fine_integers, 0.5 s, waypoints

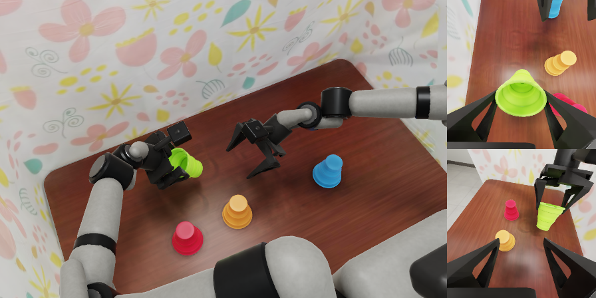R 386 28 173, -4 81 -58, 99 12 9, 80. L 465 156 139, -2 -60 -80, -100 2 0, 76. Camera 24 261 969, 45 -23 -87, -46 -89 0
38642,2845,17270,-15143,-17909,-8758,8018,46533,15569,13906,18279,-18695,6070,7645

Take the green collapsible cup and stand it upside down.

40220,1420,17933,-13658,-14643,-10782,8056,43268,11573,17386,15664,-15973,8976,7041
